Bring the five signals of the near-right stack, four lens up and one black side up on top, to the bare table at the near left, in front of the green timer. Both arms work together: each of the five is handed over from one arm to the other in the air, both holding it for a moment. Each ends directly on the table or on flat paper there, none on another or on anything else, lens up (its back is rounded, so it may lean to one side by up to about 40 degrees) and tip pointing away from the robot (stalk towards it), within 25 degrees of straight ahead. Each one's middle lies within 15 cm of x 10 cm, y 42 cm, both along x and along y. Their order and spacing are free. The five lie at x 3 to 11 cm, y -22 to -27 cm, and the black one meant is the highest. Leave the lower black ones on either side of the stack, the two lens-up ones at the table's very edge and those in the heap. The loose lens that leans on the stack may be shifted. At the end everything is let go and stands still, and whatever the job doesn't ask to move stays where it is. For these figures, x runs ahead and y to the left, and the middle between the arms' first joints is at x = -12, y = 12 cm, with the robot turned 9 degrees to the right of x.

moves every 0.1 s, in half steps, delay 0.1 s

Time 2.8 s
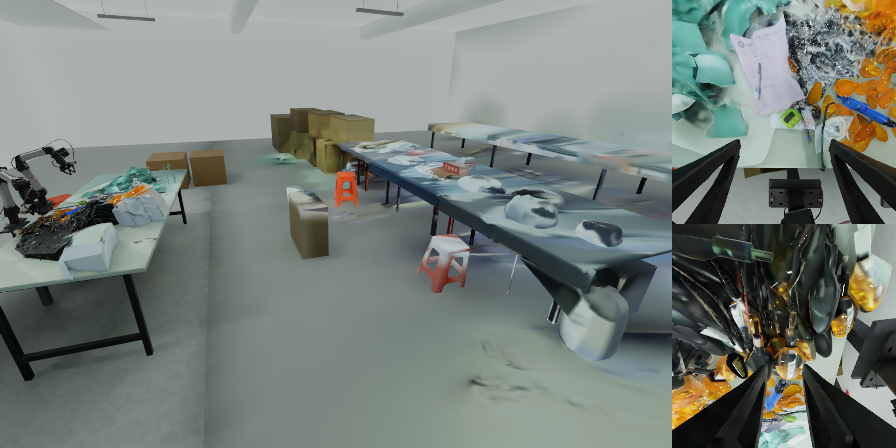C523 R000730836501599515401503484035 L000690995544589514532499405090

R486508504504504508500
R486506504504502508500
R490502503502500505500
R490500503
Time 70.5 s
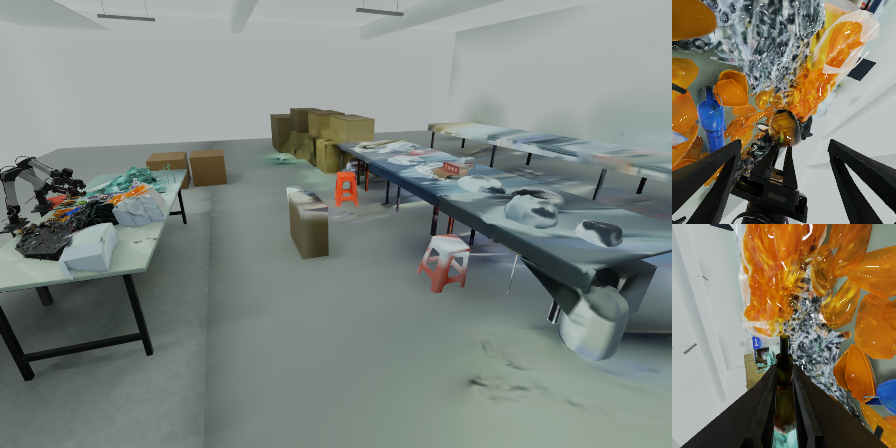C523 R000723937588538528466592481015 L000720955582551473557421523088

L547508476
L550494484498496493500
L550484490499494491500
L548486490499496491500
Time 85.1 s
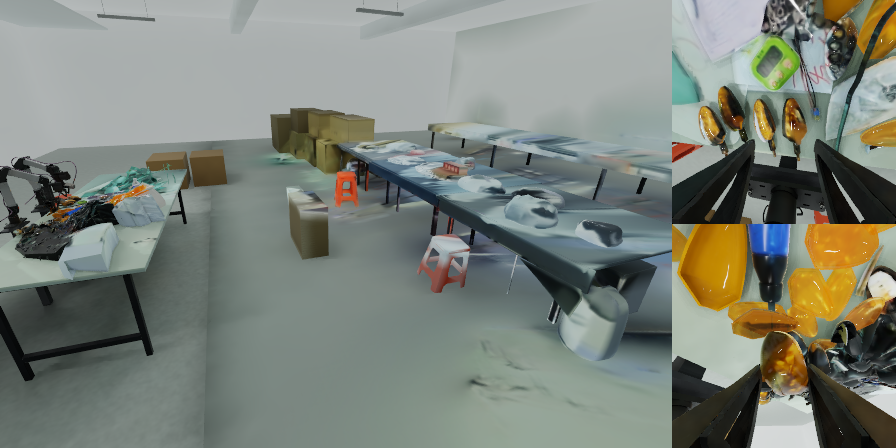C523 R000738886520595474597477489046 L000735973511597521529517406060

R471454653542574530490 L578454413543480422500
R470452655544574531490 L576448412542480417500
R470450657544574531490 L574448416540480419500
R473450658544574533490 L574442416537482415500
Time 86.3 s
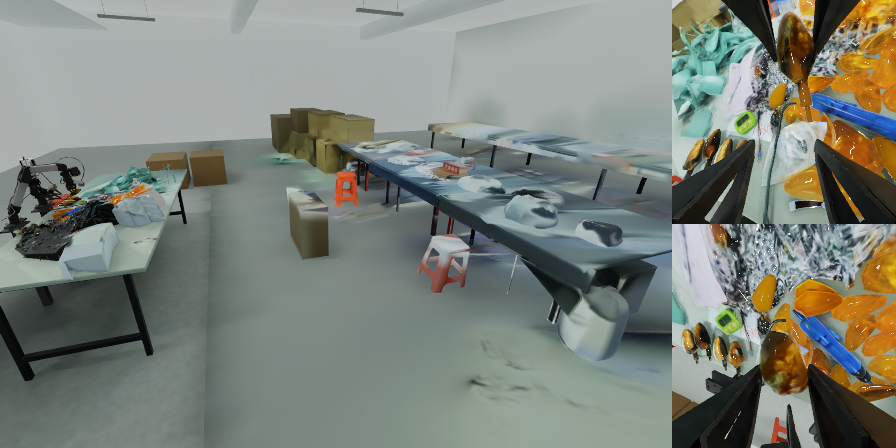C523 R000721946494597524552523418046 L000726938563553557546534418060

R486486522510506508490 L513478494501498485500
R486488521508502507490 L513478494500500487500
R486488521509500505490 L510482495500500489500
R486488521509500505490 L508488496498500493500
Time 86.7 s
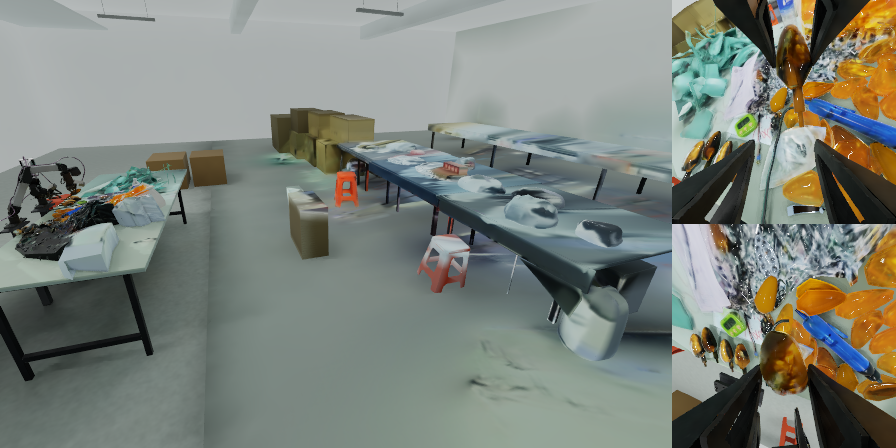C523 R000721947493597525548525416046 L000724938564550558548532419060

R489488519507498505490 L505492498
R493490514506498502490 L503494497
R497496508
hold
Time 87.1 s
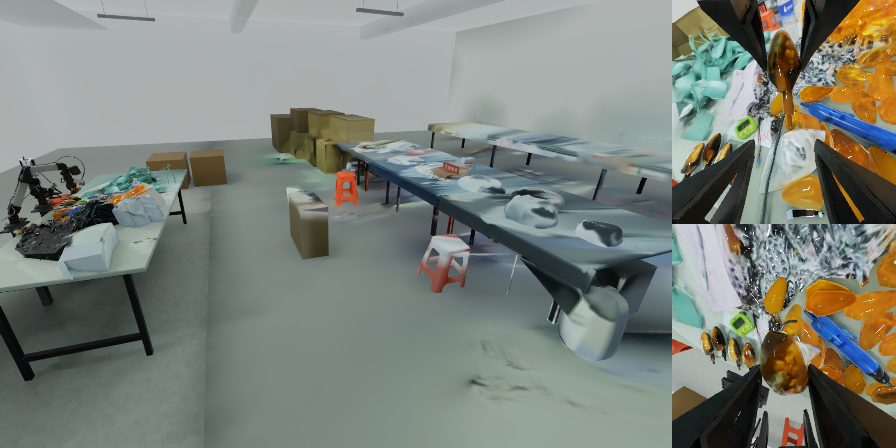C523 R000719950491595529548529417046 L000723938565548558549532419060

R499504497
R501504498
R501504498
R501504498
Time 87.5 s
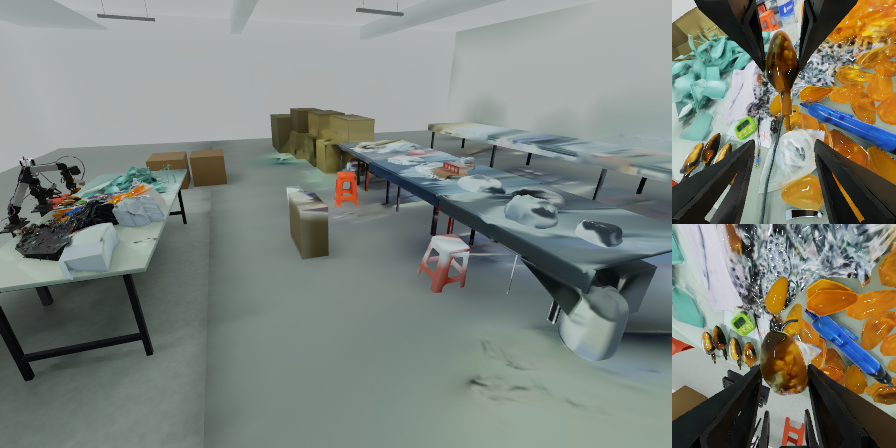C523 R000719950491595529548530417046 L000723937566548558549531419060

R501504498
R501504498
R501504498
R501504498
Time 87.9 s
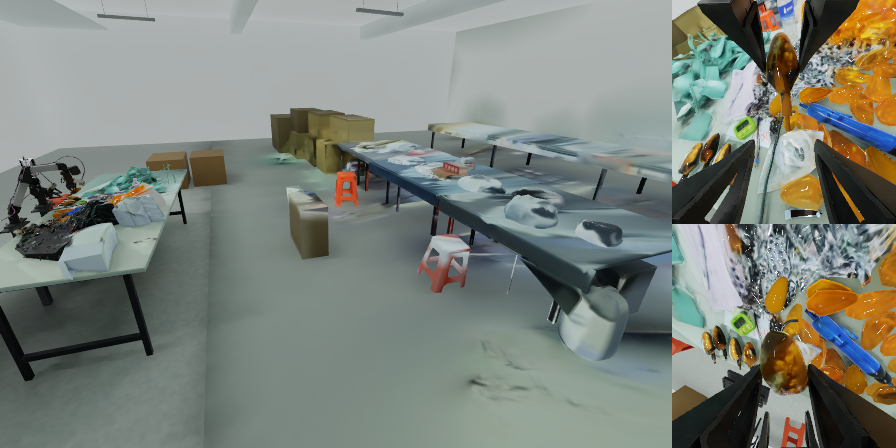C523 R000719950491595529548529417046 L000723937566548558549530418060

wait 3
L509504505
L519506511
L533510520
L541514529
L535518527
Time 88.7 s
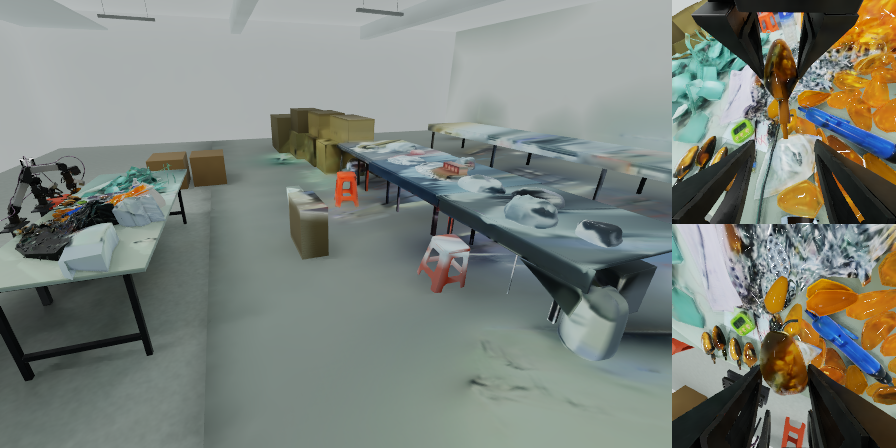C523 R000720950491595529548529417046 L000722939566548557550528418060

L531520520505504504500
L527520514503504503500
L522520514503504503500
L518520515
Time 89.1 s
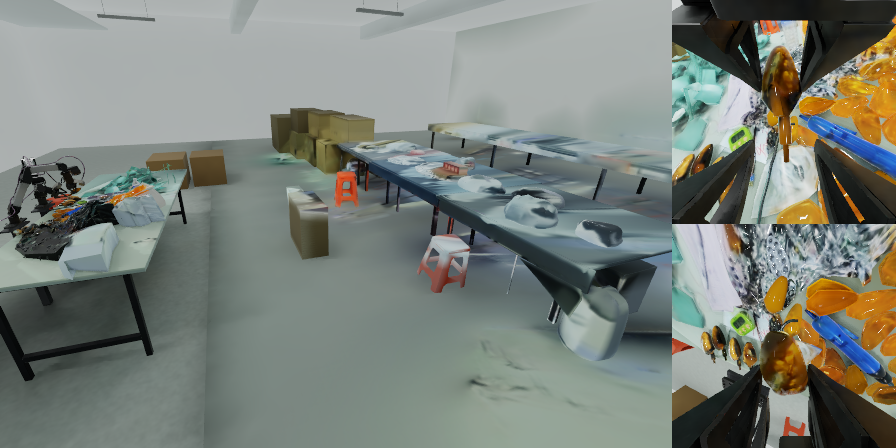C523 R000720950491595529548529417046 L000723942566548558550529419060

L514520514
L509516510
L507518509
L507520511
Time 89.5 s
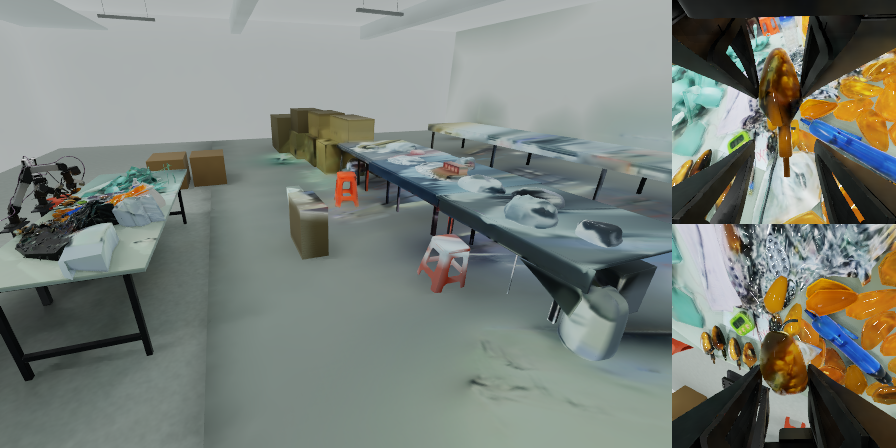C523 R000720950491595528548529417046 L000724943567547558549530418060

L507522515
L504520512
L502518507
L499514504499502504460
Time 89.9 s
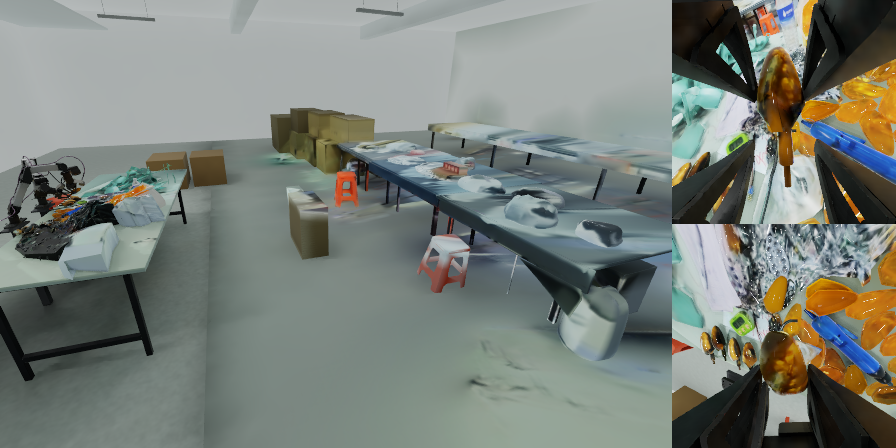C523 R000720950491595528548529417045 L000725945567547558549531419060

L496516505499500504460
L496516505499500504460
L495516507499500504480
L495514507499500504485
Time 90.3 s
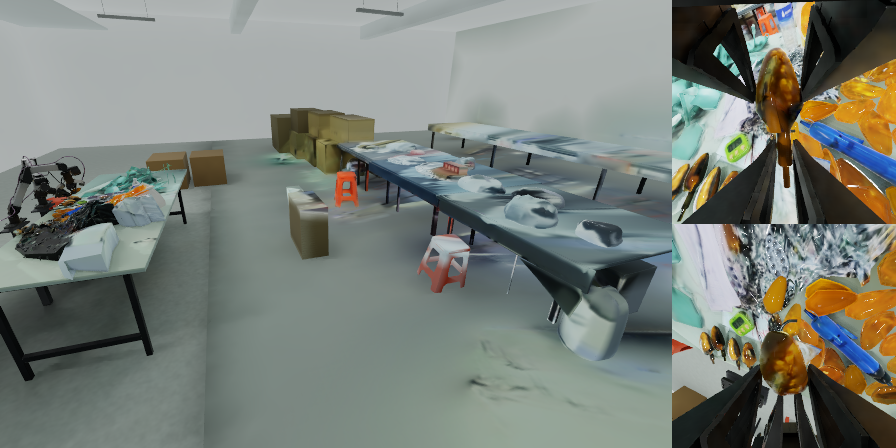C523 R000720950491596528548529417045 L000725945567547557549530418016

L496512505501500504485
R498494499 L496510505501500504485
R499494497 L496510505
R499494497 L496510505
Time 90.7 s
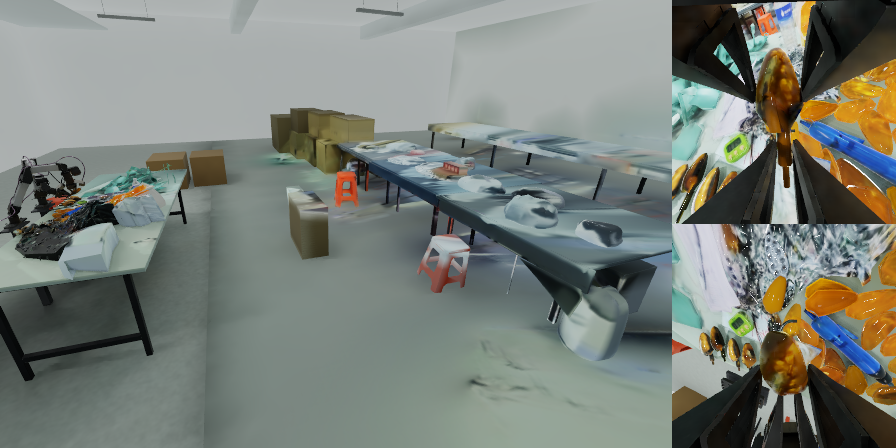C523 R000721950491596528548529417045 L000726945567547557548530418016

R499494497 L495508502
R499492497 L497506501
R498492499 L497506501
R498492499 L497506501
R500492500 L496506501
R500492500 L496506501
R500492500 L497506501
R500492500 L497506501
R500492500 L497506501
R500492500503500499527 L497504503
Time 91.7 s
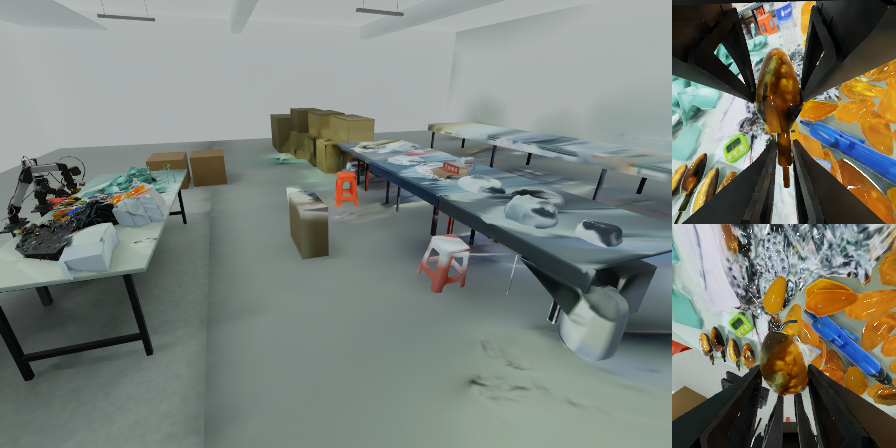C523 R000721950491596528548529417045 L000726945567547557548530418016

R500494500503500499527 L497504503
R500494500503500499524 L497502503
R501494503 L506486494503500492490
L515478488501500485490
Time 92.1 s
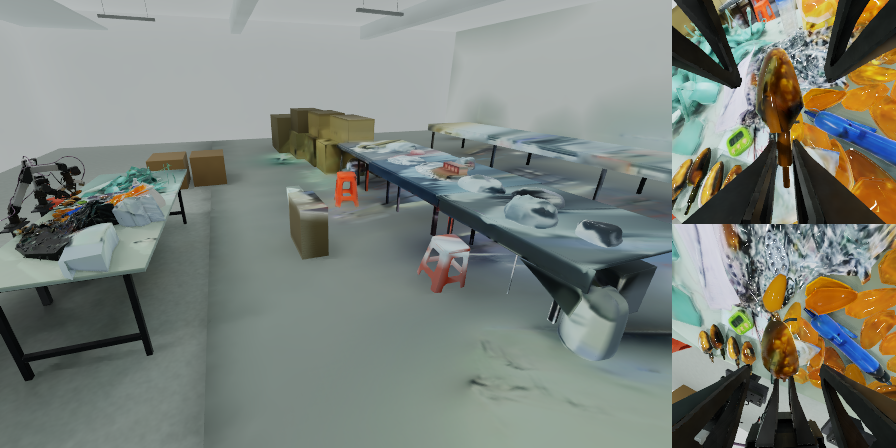C523 R000720949491596528549529417071 L000730947563553557546534418016

R503502503 L516476491501500485490
R506498502 L510482491503498486490
R509492503 L501488490502498488490
R516478503 L485496501500500494490
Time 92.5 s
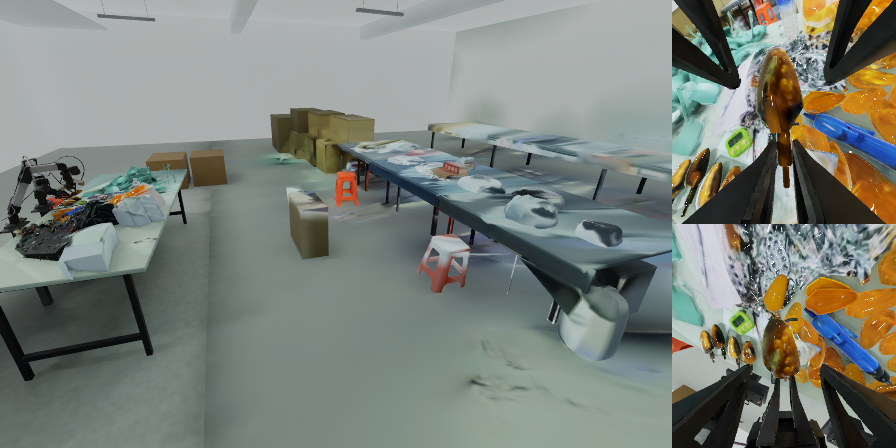C523 R000719949491596528549529418071 L000729946564551557547532418016

R520466503 L472502513
R529466491496502499500 L452506545496500501490
R532482475491502501500 L440506566491500501490
R535502451489504494500 L437498592484502503490
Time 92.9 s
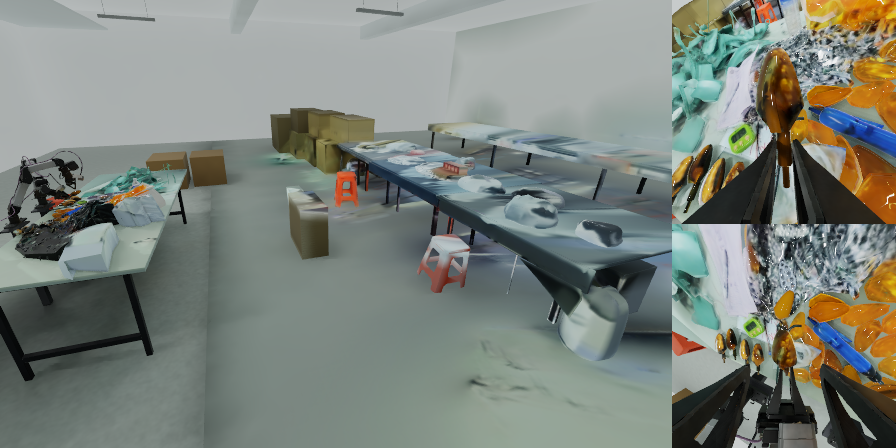C523 R000708951496594535550532419071 L000731950564551557548532418016

R534508434491506484500 L441498613480504508490
R535512408481506483500 L441502625479508512490
R544490401476508477500 L443506620480514514490
R550486397473508475500 L443512611481522519490
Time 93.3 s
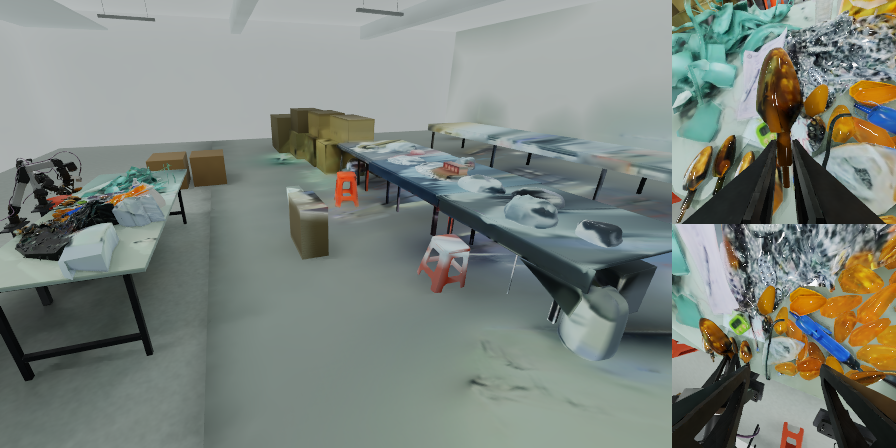C523 R000708940499596529548526416071 L000730972560557557554524419016

R542504381465508479500 L446516604480528520490
R532516386466506483500 L447520594480534520490
R527514399470506483500 L447524583479542518490
R524510426478504484500 L445528565478550515490
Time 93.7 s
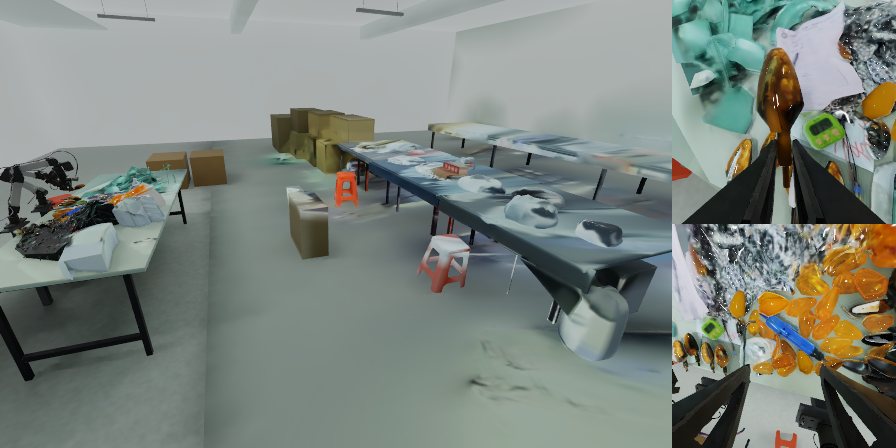C523 R000706924509598518546512412071 L000730998550566556561519423016

R521508446482502485500 L444520555476554508490
R521508471487502489500 L444506544478556501490
R519508483490500492500 L444490544486554493490
R516510491494502494500 L442490539491550490490
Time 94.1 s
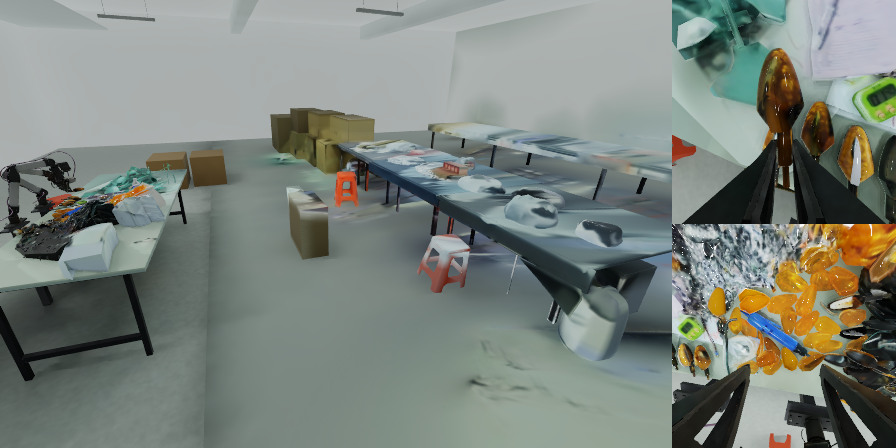C523 R000706917514598512545504411071 L000739999540582540558512419015

R513510492493502495500 L437498533495548490490
R513510492495502496500 L445506529494542492490
R512508491495502496500 L449514529496536492490
R511510493 L467514522498532493490
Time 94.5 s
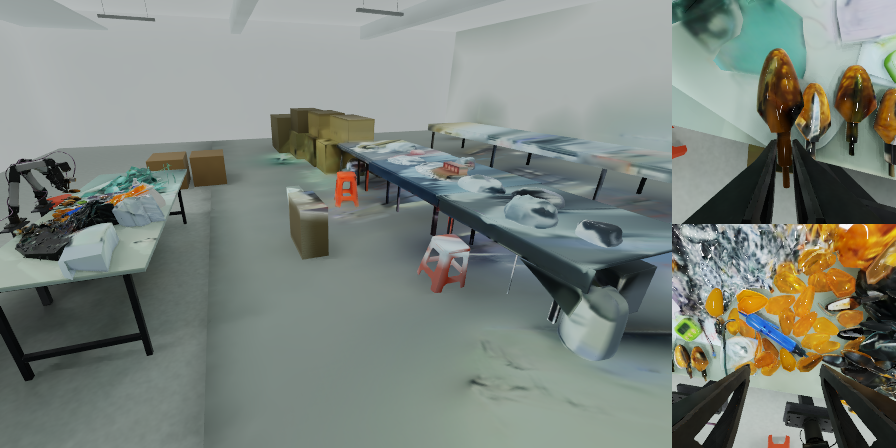C523 R000706916515598511545503411071 L000743999540588526550503413015

R508508496 L478514520501526492490
R504504499 L492506516503520491490
L499500515504516489490
L507492511506512489490
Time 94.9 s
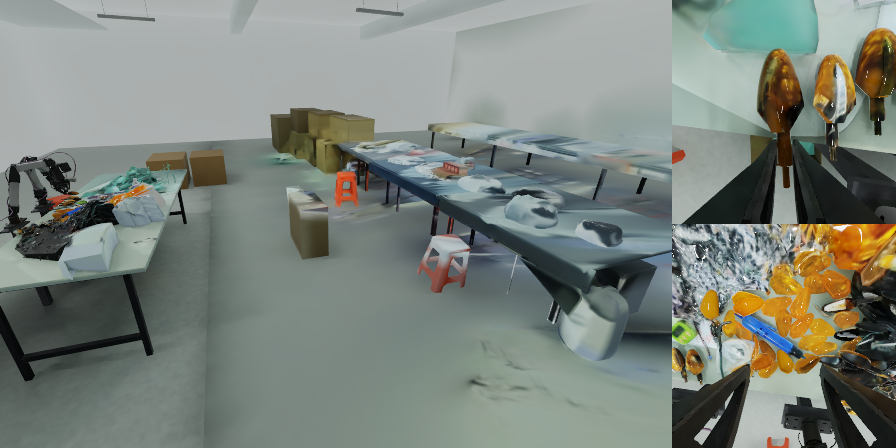C523 R000707915517598509545501411071 L000749999540590518542499409015

L512486508507508487490
L517484506507508487490
L517484506507506487490
L517484506507504487490
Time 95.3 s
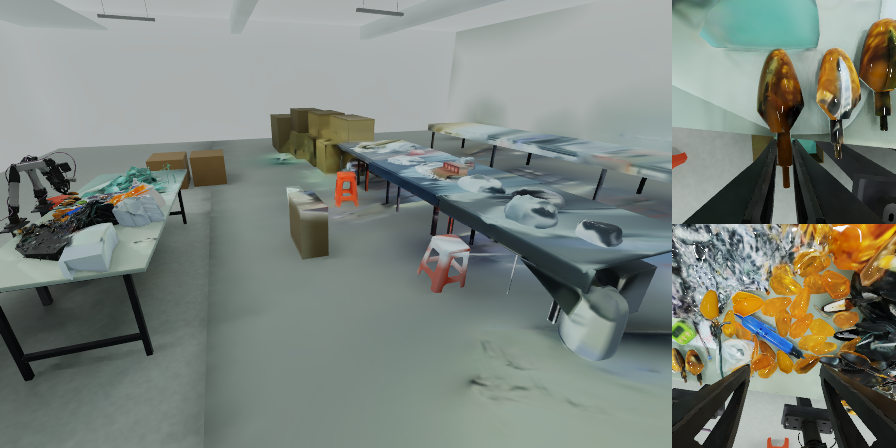C523 R000707915517598509545501411071 L000749999540590517540500408015

L517484506505504487490
L517484506505504487490
L515486505504502489490
L512490502503502492490
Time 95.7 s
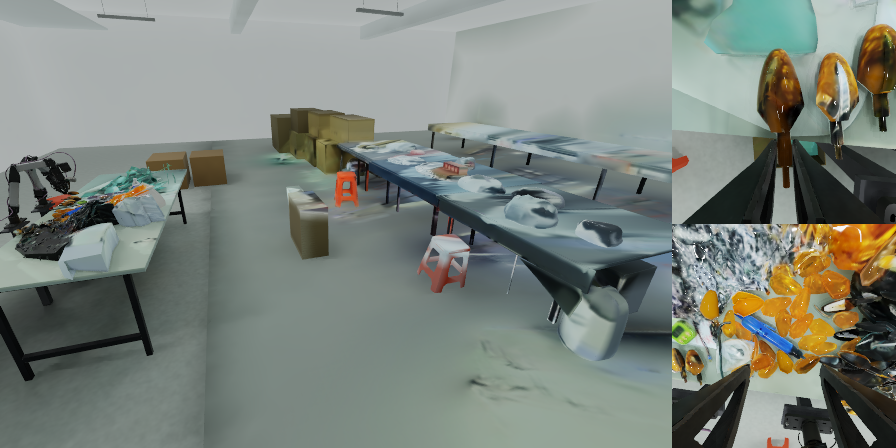C523 R000707915517598509545501411071 L000748999542589518539501408015

L507494498
L504498499
L502498501
hold
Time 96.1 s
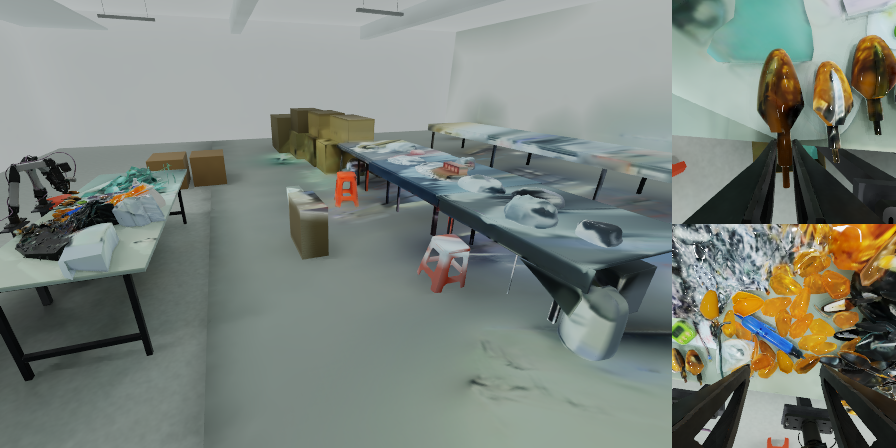C523 R000707915517598509545501411071 L000747999545587518538500407015

hold
L500506500
L498512499
L498522499
L500534500
L499546496
L500552494
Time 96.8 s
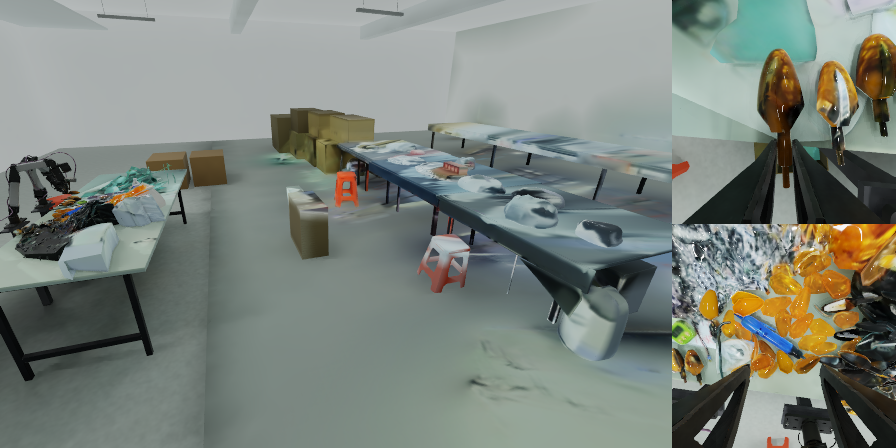C523 R000707915517598509545500411071 L000749999545587520538501407015

L499540496
L499534497
L501530498
L500534494
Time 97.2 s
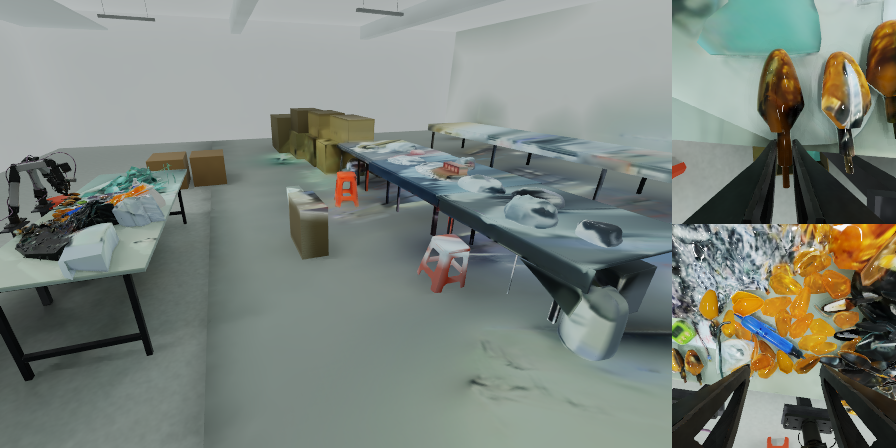C523 R000707915517598509545500411071 L000753999545587520538501407015

L501534492
L501534492
L501534492
L501528492
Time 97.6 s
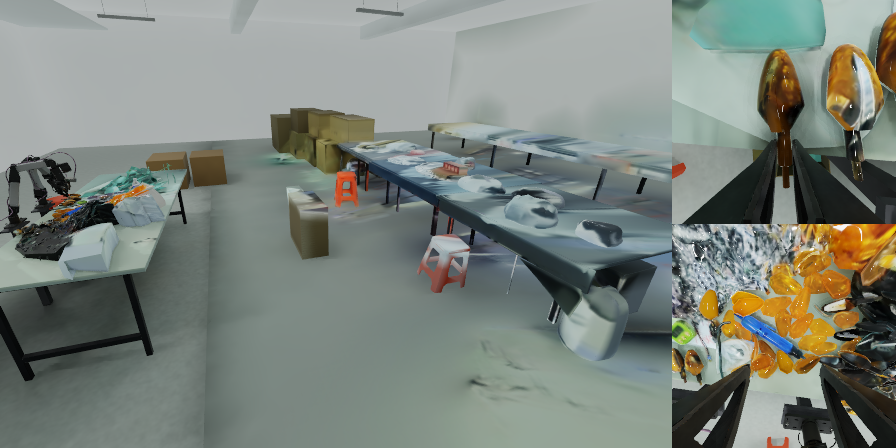C523 R000707915517598509545500411071 L000756999545587520538501407015

L501522492
L501518492
L502518488
L502518488
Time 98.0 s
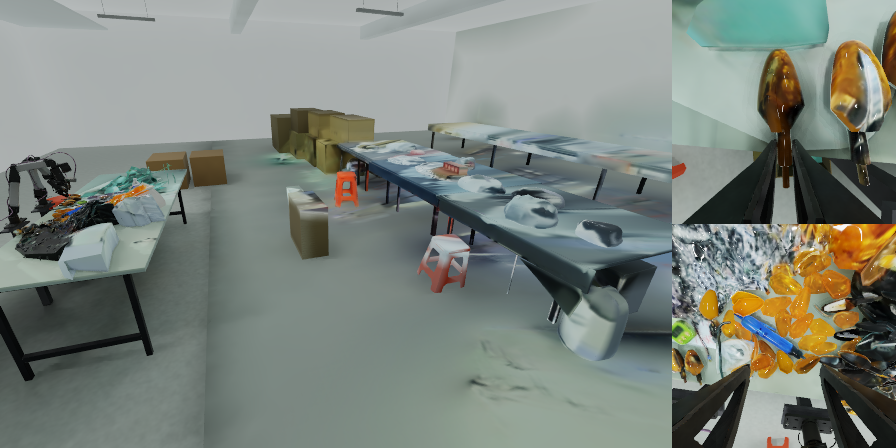C523 R000707915517598509545500411071 L000757999545587520538502407015

L500516487
L498516487494500500490
L498514487493500502490
L498514487493500502490
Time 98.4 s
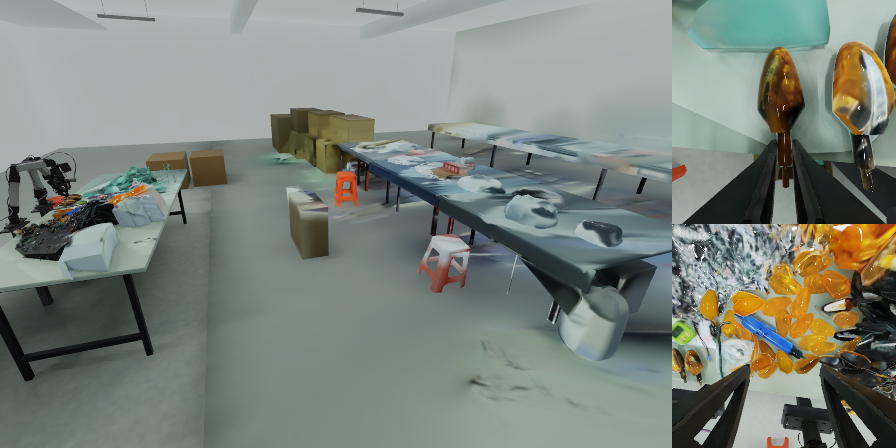C523 R000707915517598509545501411071 L000757999546586521538502408015

L496512486494500504490
L495512485494500504490
L496512486494500504490
L495510485492500504490
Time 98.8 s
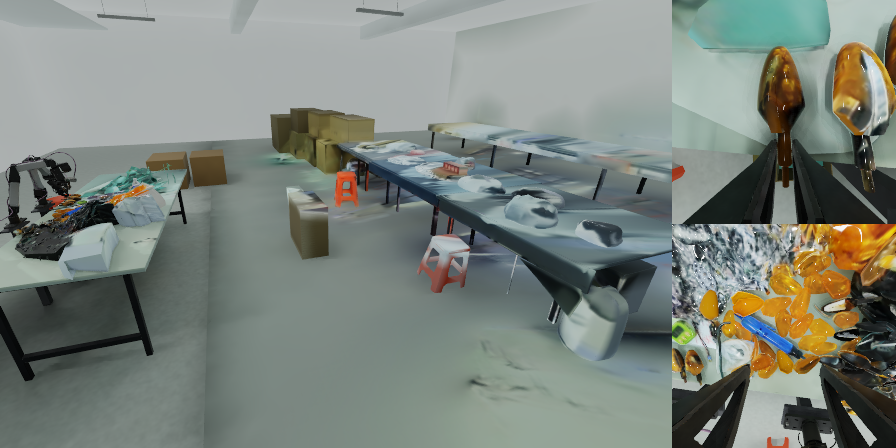C523 R000707915517598509545501411071 L000757999547586521538502408015

L495510485492500504490
L495510485492500504514
L496510486492500504511
L496510486494500504509
hold
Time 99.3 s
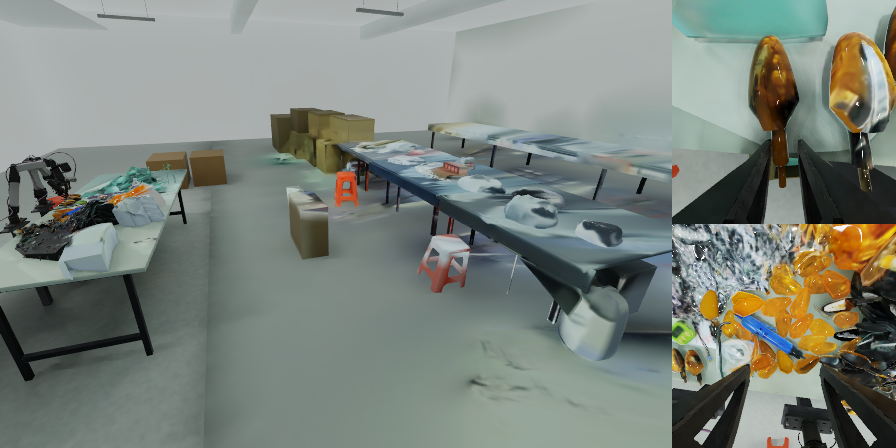C523 R000707915517598509545501411071 L000760999546587518538499408026

L499490510
L500490513
L499484510
L499480510
L497468509
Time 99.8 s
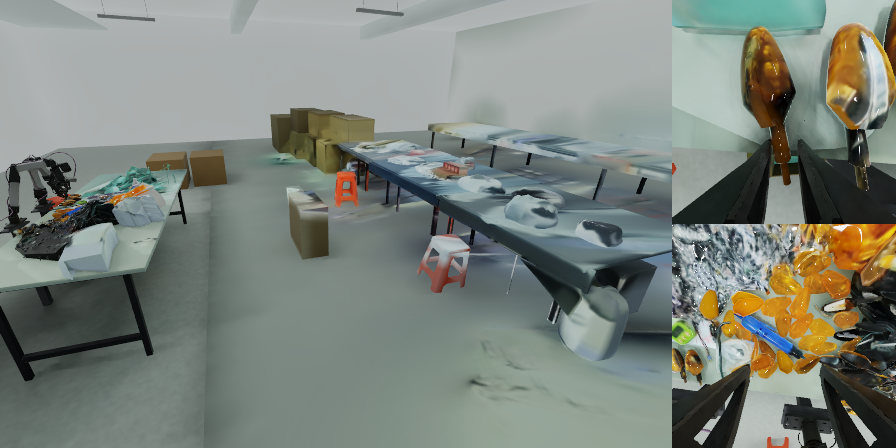C523 R000707915517598509545501411071 L000760999545588517538498408026

L497458509
L503438510
L510422508
L526410499
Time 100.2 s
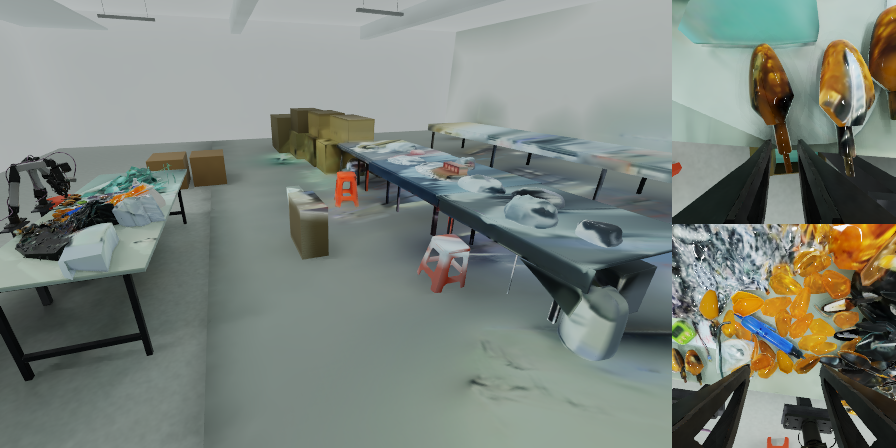C523 R000707915517598509545501411071 L000754999545588518538500407026

L538404488
L553402470494496498500
L559402459492492497500
L563406448492490497500
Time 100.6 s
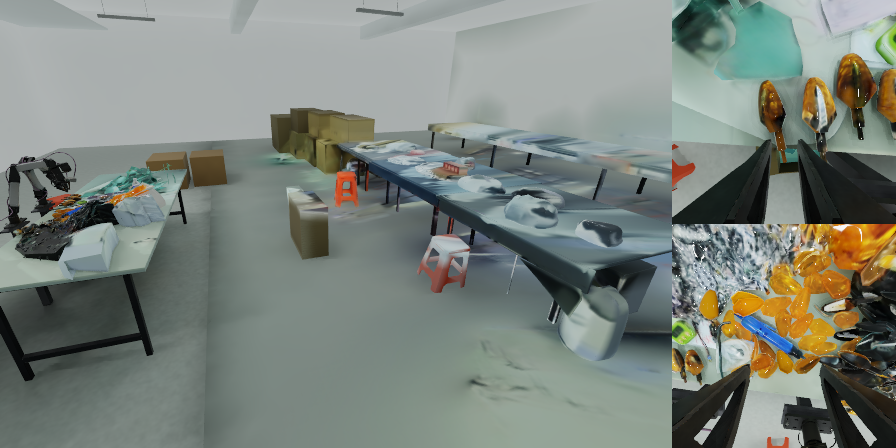C523 R000707915517598509545501411071 L000739999545587521535504407026

L561410441492488497500
L554422445492488499500
L544432454492486499500
L528450468492486499500
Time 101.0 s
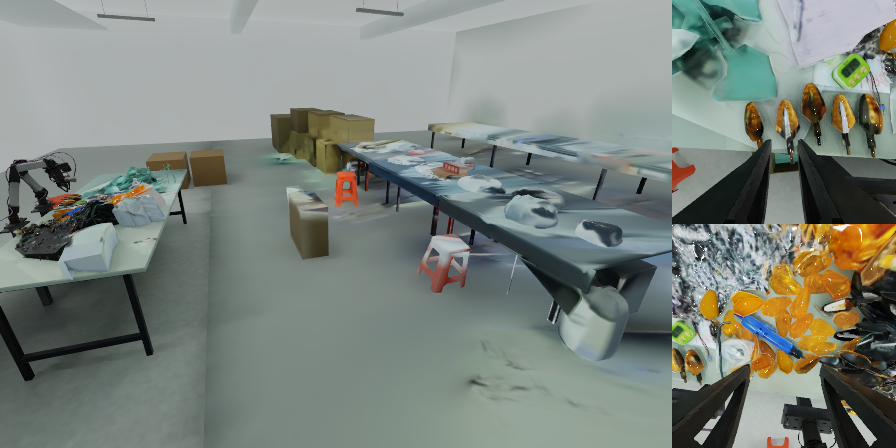C523 R000707915517598509545501411071 L000726999546587519534503406026

L517464481494486500500
L509476493496488499500
L506482502501492498500
L503484510503494499500
